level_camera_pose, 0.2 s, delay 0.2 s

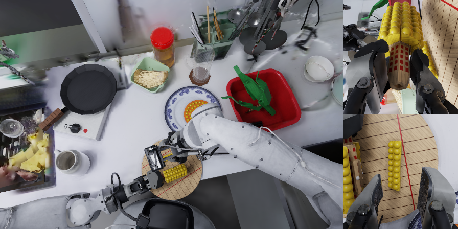R -13 757 129, -46 88 -12, -37 -7 93, 40. L -43 776 49, 91 7 40, -7 100 -3, 21. Camera 841, 0 95 33, 100 0 0
R497689282454588488463493593040 L489694262591507540493600497021

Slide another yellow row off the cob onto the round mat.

R497686281454588488463493593040 L489694262592507540493600497000
